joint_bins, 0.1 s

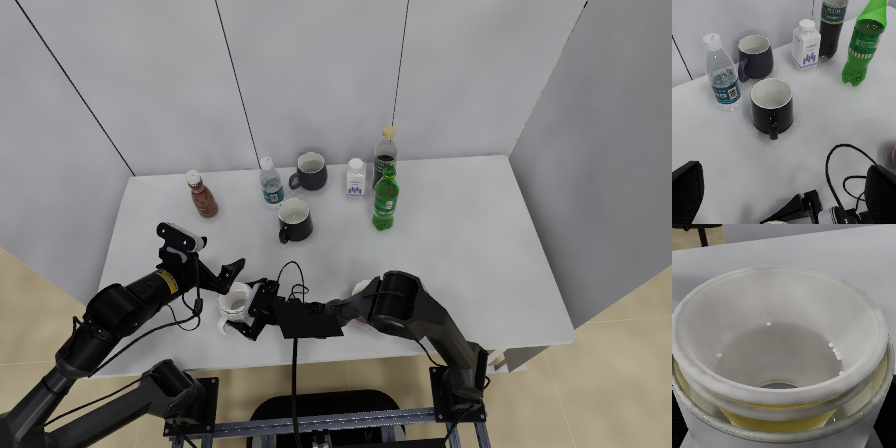R joints 71 122 -58 1 -42 -3, 189 195 48, 34 89 -30, 94 -35 0, 90. L joints -45 41 -54 13 51 -13, 195 180 290, 70 -45 -55, -54 -84 -1, 87. Camera -184 -35 975, 54 -1 -84, -4 -100 -1

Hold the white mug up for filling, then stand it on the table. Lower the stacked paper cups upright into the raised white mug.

128 128 128 129 127 127 164 128 128 128 128 128 128 226
